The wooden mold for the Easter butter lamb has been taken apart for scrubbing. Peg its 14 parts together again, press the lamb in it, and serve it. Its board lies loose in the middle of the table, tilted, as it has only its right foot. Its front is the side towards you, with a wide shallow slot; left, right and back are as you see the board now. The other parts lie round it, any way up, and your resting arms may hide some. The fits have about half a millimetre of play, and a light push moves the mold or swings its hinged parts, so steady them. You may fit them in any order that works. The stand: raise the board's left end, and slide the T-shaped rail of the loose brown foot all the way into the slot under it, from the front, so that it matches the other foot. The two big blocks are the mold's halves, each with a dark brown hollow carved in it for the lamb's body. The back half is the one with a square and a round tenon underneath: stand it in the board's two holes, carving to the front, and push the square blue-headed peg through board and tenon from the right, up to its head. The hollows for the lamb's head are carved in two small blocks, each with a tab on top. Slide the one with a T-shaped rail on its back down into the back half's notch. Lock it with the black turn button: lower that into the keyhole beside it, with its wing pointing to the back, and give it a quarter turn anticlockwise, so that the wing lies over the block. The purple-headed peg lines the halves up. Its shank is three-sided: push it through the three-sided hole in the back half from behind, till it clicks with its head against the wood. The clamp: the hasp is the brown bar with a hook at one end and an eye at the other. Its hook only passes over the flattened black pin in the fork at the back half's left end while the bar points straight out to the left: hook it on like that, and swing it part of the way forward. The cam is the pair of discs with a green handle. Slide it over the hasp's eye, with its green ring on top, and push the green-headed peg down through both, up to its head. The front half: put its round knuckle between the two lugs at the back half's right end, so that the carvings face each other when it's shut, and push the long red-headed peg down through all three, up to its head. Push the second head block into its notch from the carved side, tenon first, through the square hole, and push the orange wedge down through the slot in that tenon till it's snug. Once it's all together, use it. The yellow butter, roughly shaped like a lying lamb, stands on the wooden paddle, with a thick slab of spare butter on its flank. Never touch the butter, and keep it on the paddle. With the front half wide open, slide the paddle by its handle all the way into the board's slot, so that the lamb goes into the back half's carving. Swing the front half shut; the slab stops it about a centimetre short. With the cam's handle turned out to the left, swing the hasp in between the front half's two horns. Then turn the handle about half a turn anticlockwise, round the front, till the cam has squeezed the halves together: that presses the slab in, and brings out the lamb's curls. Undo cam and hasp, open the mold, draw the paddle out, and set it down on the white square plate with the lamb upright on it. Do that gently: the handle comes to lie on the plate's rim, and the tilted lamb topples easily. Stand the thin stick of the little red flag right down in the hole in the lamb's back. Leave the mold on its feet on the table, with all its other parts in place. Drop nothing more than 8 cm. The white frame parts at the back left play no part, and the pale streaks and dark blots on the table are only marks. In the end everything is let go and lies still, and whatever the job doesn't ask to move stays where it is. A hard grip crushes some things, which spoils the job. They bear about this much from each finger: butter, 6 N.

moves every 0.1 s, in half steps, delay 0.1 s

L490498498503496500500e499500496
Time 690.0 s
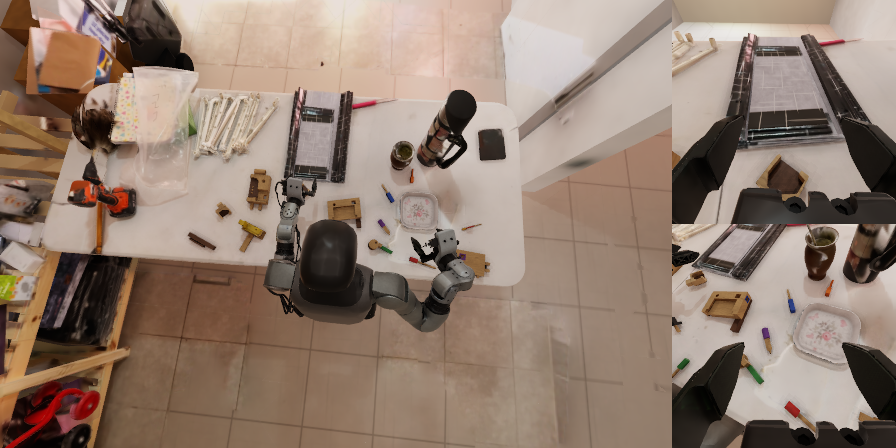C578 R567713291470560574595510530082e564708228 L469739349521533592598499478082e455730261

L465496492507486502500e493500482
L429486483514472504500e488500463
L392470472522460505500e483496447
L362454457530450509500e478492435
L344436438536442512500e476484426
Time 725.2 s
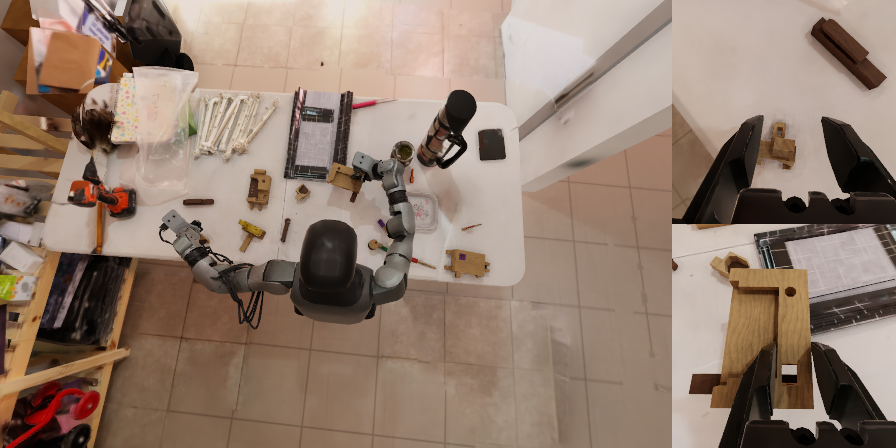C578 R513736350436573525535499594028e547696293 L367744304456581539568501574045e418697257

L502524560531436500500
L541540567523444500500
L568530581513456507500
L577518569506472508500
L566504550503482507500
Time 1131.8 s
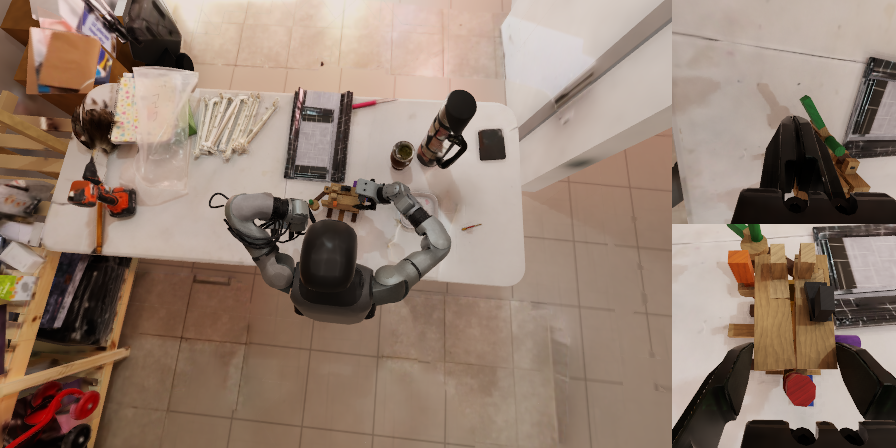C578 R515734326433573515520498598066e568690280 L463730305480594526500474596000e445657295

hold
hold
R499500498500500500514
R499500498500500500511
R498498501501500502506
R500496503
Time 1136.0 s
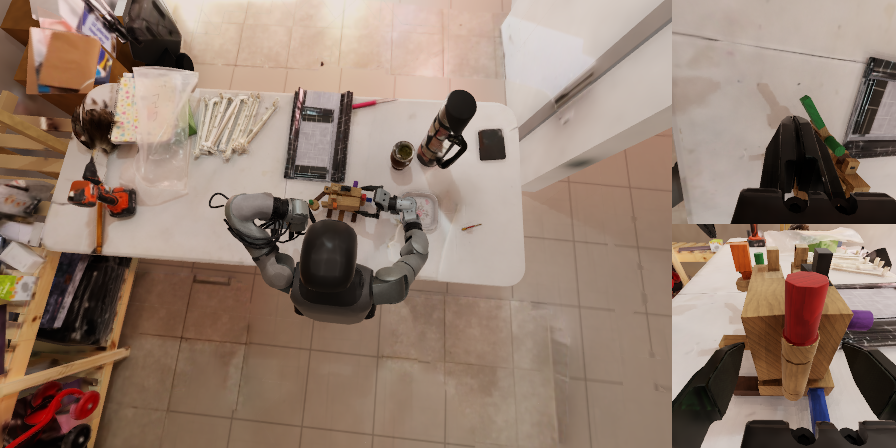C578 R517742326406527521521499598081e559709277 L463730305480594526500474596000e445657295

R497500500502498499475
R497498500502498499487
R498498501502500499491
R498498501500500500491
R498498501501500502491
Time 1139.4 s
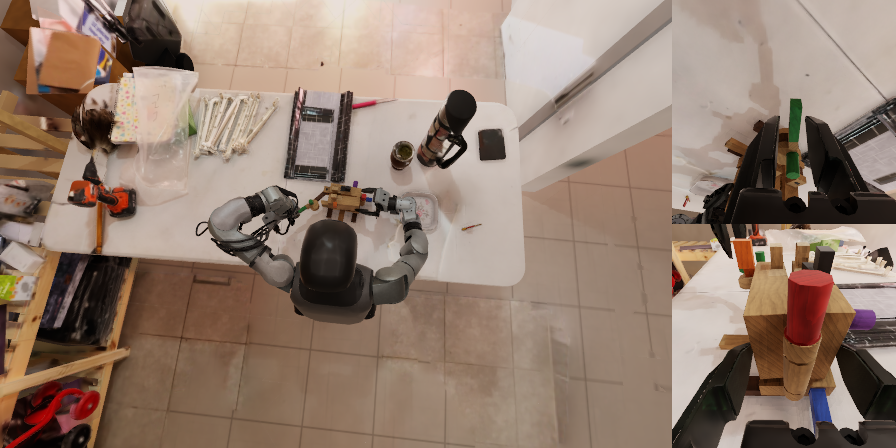C578 R517742326406528520521499598066e558709277 L463740313511599511446497584021e431667289

L499530508
L497518505
L495510504
L493504501
L493504498
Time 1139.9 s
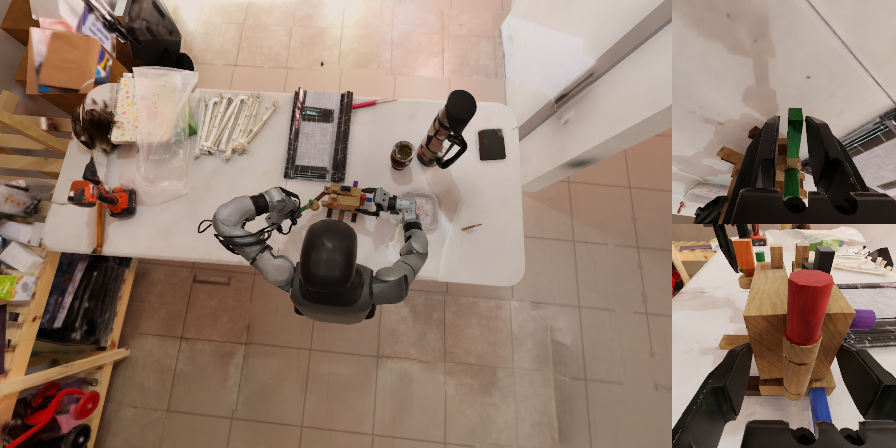C578 R517742326406528520521499598066e558709277 L464744314511599512446496584021e432669292

L495504497498498501479
L495504497498498501479
L496502498498498501489
L496502498498498501490
L496502498498500501490
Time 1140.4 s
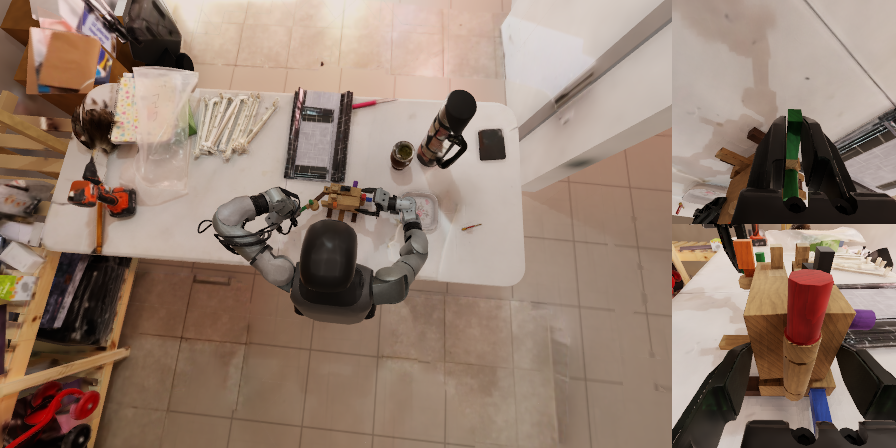C578 R517742326406528520521499598066e558709277 L464745314511599512445496584011e432669292

hold
hold
hold
hold
L498492504494514502490
L495486509488528504490
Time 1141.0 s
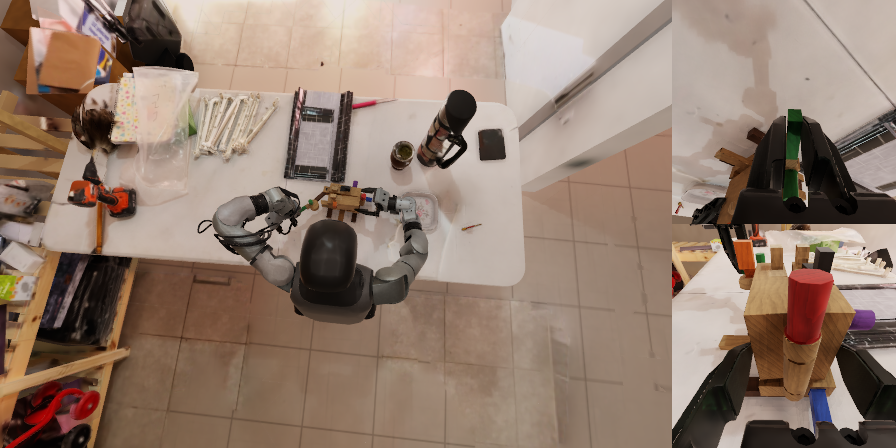C578 R517742326406527520521498598066e558709277 L464745314511599511446496584011e432669292

L495488517491544505490
L496492521498554504490
L523498502501538502490
L546502481501518502490
L557500475500506497490
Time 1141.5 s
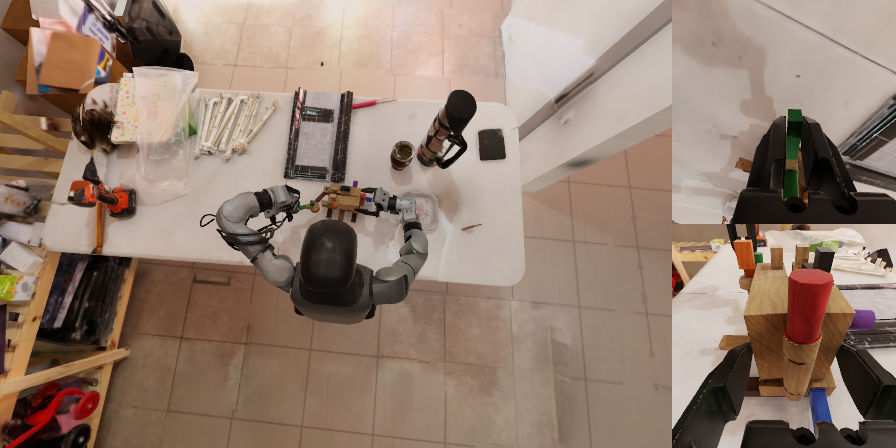C578 R517742326406527520521498598066e558709277 L463743317509600505471498596011e435668294

L556498477498502494490
L536496491
L523494497
L516496500501500494490
L513496500
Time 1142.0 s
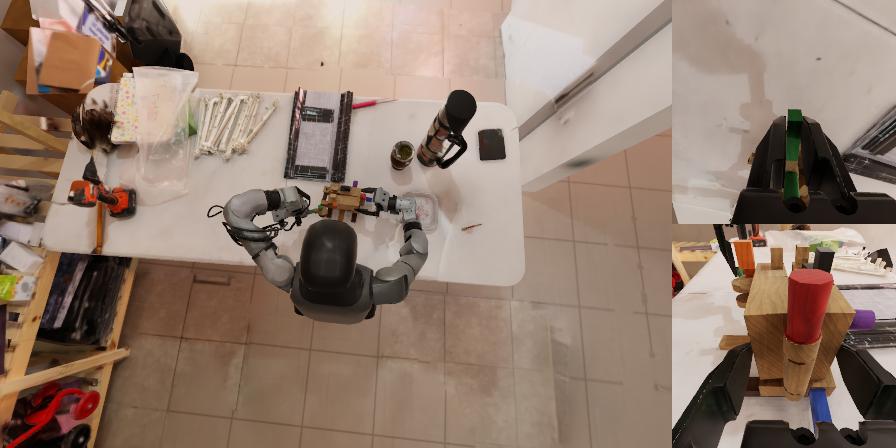C578 R517742326406527520521498598066e558709277 L470744313507600504473498596011e439668297

L513496500
L513496500501502494490
L511496501
L507496502
hold
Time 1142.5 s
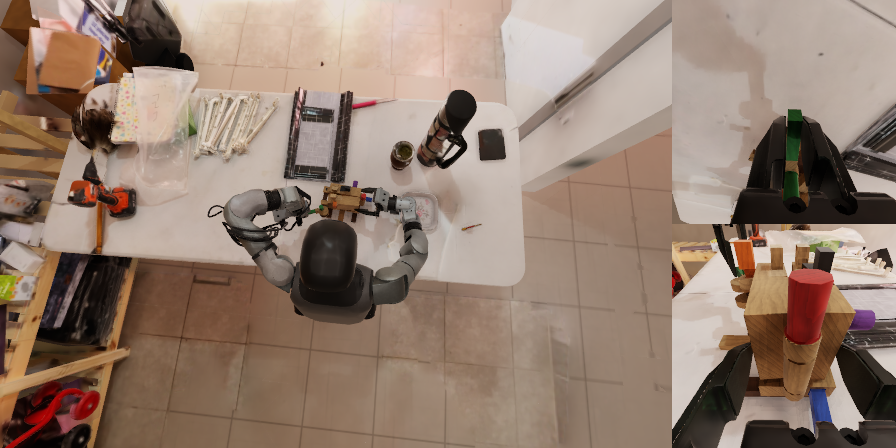C578 R517742326406527520521498598066e558709277 L471744313509600504473499596011e439668297

hold
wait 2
L505500493499484498490
L510500484499468496490
L516500472496444495490
L521500465497430497490
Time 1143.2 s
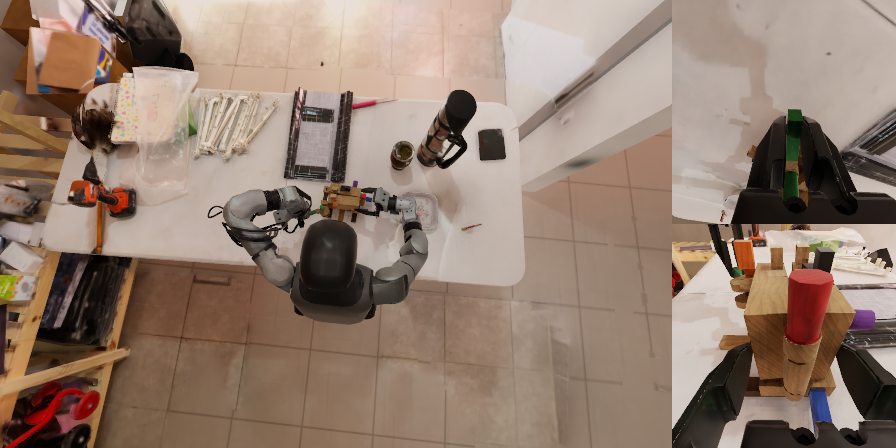C578 R517742326406527520521498598066e558709277 L472744311510599505462499593011e439668297

L527498463497422497490
L529498466497420497490
L529498472496420498490
L531500475497418500490
L533498481497418500490
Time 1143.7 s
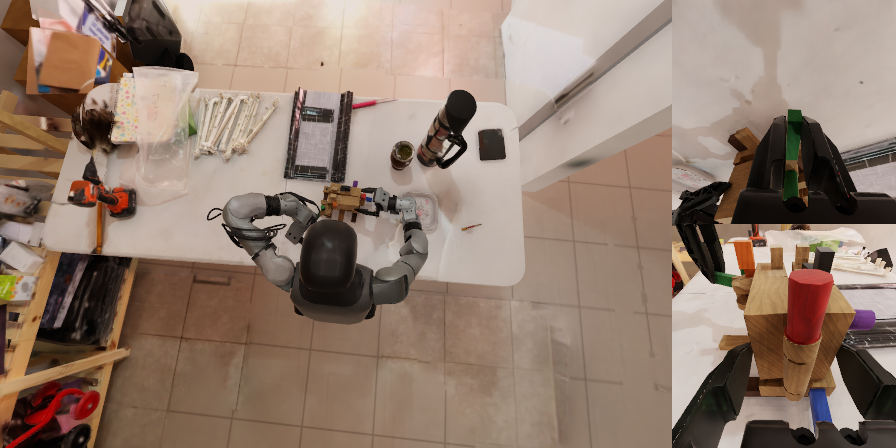C578 R517742326406527520521498598066e558709277 L478743305509599508422502563011e438670297

L536498487500418500490
L533496494498418501490
L533496499500416503490
L529496505500416503490
L527498511500414503490
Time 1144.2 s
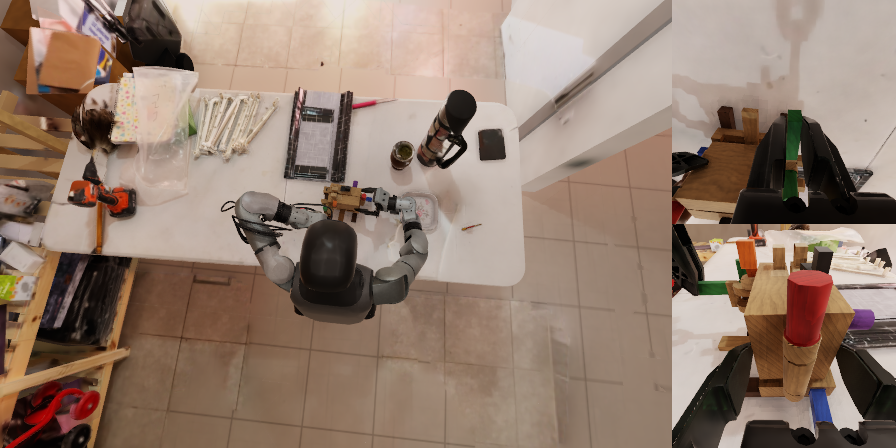C578 R517742326406528521521498598065e558709277 L488743301506599510401505511011e444675301

L527496517500414503490
L526496523500414503490
L524496530500412503490
L522498534500412503490
L517496540500412503490
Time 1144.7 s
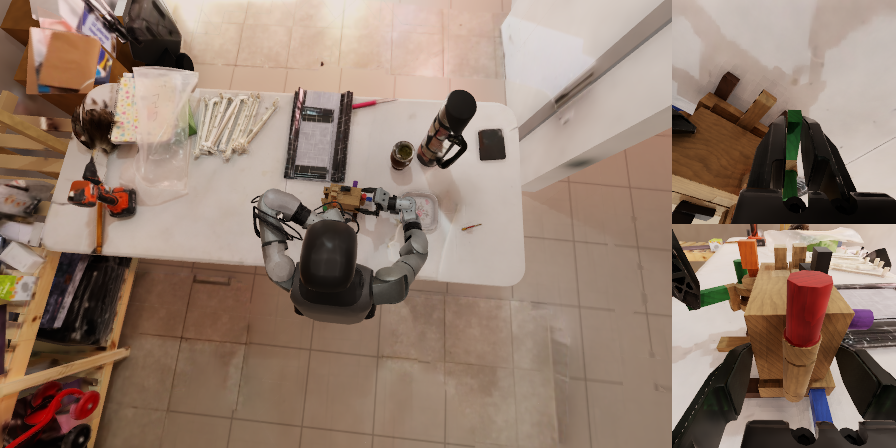C578 R517742326406528521521498598065e558709277 L498743303499600510414504449011e458683306

L514496543501412502490
L510498538500426500490
L510500528502444499490
L501500520500466500490
L499500511500484500490
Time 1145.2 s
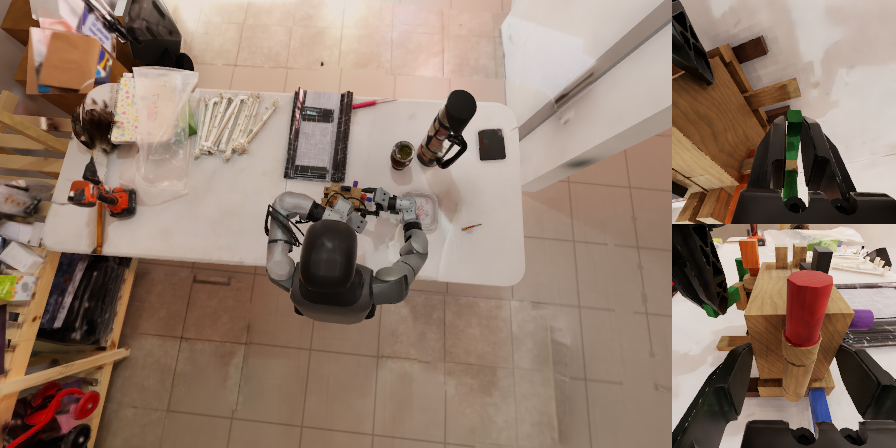C578 R517742326406528521521498598064e558709277 L501743309493600506451502413011e466688306

L497500505
L497500503
hold
hold
hold
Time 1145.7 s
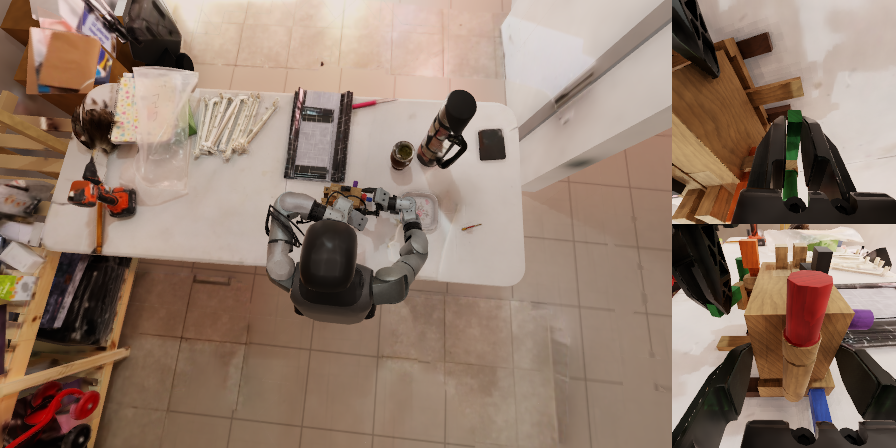C578 R517742326406528521521498598064e558709277 L501743310493600506454502411011e467688306

hold
hold
L496502495501516502490
L494506487504534502490
L484506477504560502490
L479506471504574502490
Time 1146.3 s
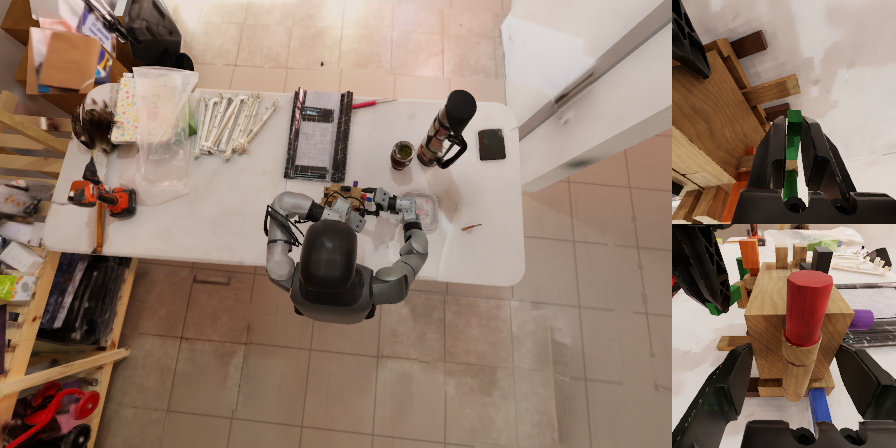C578 R517742326406528521521498598064e558709277 L499743309493600507446502416011e464687306

L478504469503584500490
L478504469503586500490
L477504472502588499490
L479504474502588499490
R494500499 L478502476500590497490
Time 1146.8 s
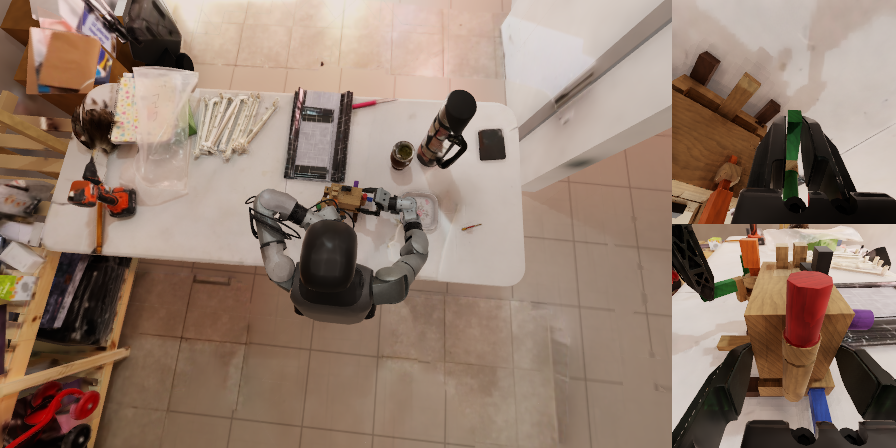C578 R518742326406528521522498598064e559709277 L491744305495599511411500455011e453680305

R494500499 L478502479500592497490
R494500499 L471502487500590500490
R496500498 L464504493500586503490
L454504504501582504490
L446504510501580504490
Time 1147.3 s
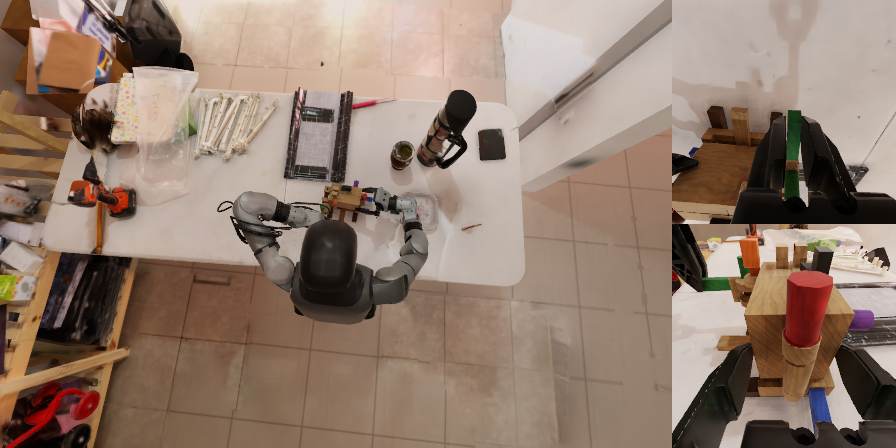C578 R517742327406528522522498598064e558709277 L485743302505599511402503518011e442672300

L434504520502578506490
L424502530501578507490
L420502541501576507490
L422502550502574509490
L438500548503560507490
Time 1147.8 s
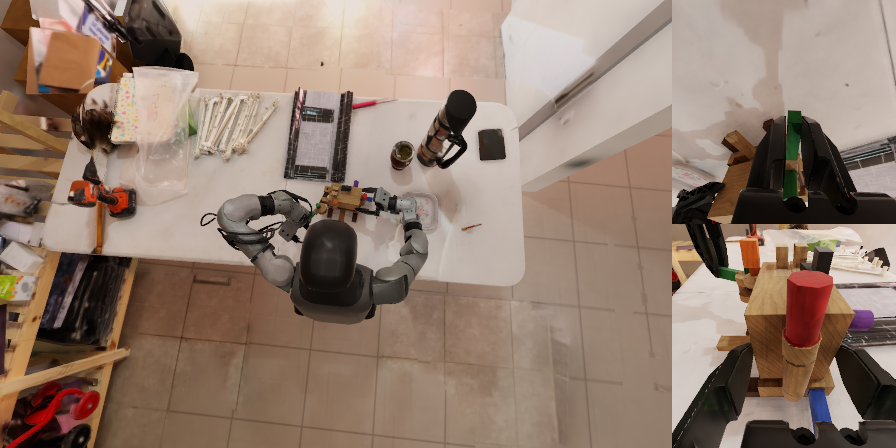C578 R517742327406528522522498598064e558709277 L472744308511599507428503569011e435668294

L454498542503548507490
L475498526502528506490
L489498514503514503490
L498498504
hold
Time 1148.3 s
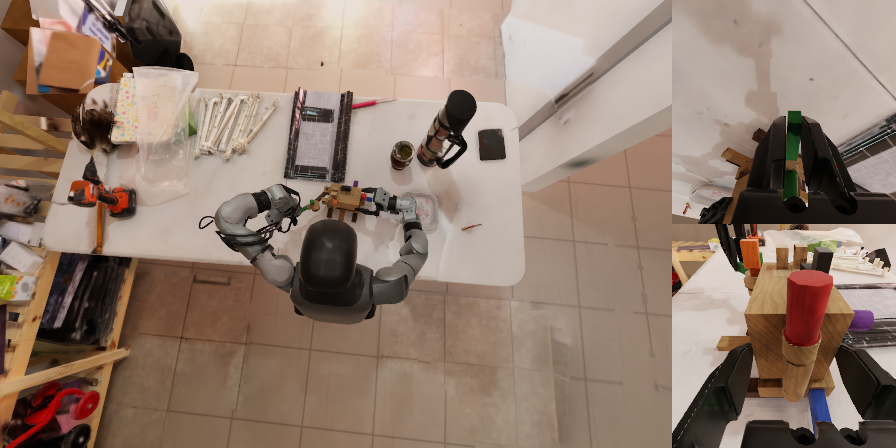C578 R517742326406528521521498598064e558709277 L464744314511599506448501585011e434668293

hold
hold
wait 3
R500500500499500498514 L501500502500500500514
R500500500499500498511 L501500502500500500511
R504504505499504498506 L499500498498500501508
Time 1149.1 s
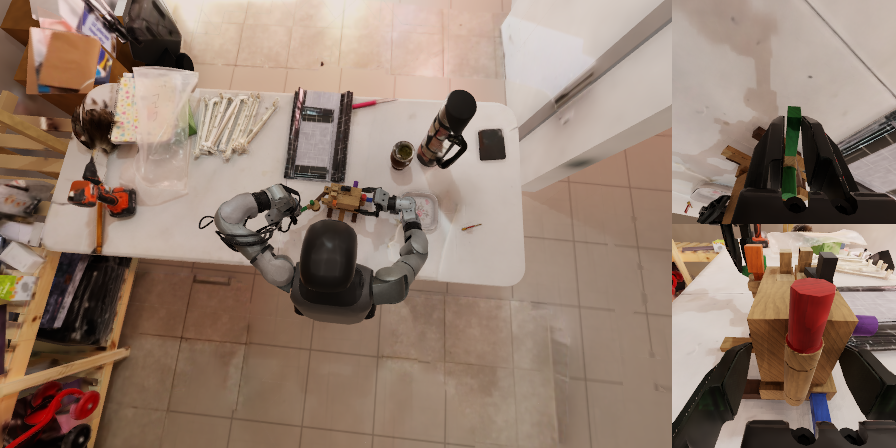C578 R516741326405527519519498598072e558709277 L465743315511599507448500586017e434668293

R511508507497506497500 L495502497
R511508507499506496500 L495502497
R505504503 L496502498
hold
hold
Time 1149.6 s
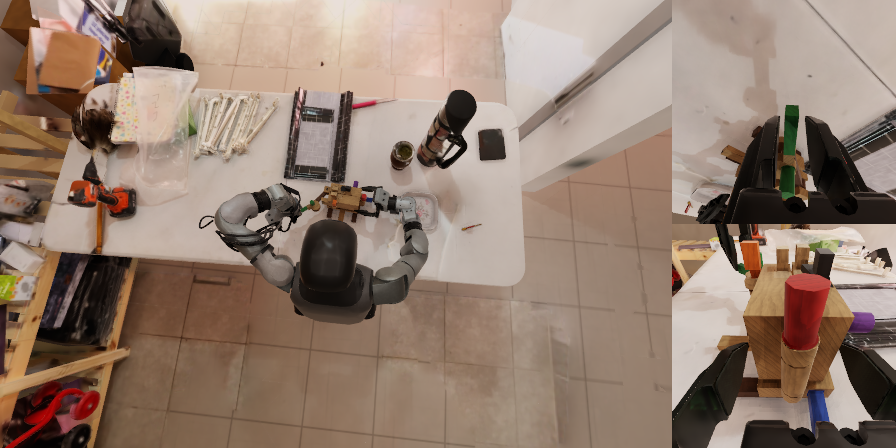C578 R517742326406528521521498598075e559709277 L464743315511599506448500586021e434667293

hold
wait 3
R523494494 L497480497
R548488489 L496458495
R550454495512488496500 L497446493
R543426506527476489500 L498448488
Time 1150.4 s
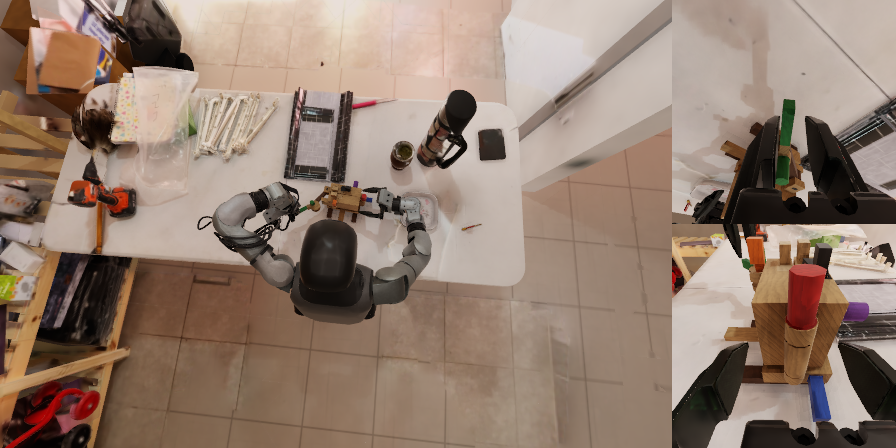C578 R520742325407530520520499598075e560708276 L463740315510599508448498586021e434666292

R512410508536460478500 L502468490
R482410507543450473500 L502486493
R459428497540444467500 L505496496
R451444491536442465500 L504496499
R443456487535444461460 L506496501
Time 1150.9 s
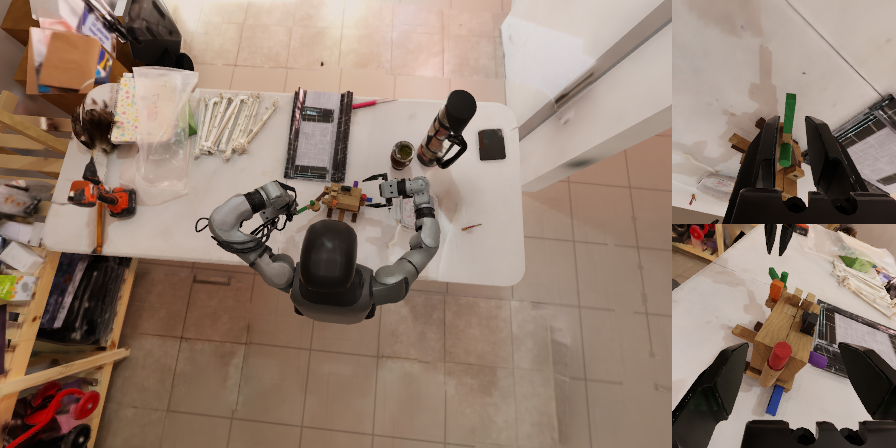C578 R521724326411545498483470594075e562696283 L462734314510599506448500586021e432663289

R437462489536444458460 L506496501
R434474489535446454471 L506498501
R437482495535450451490 L504498499
R445494498537456447500e455436537
R450498502539460443500e451432532
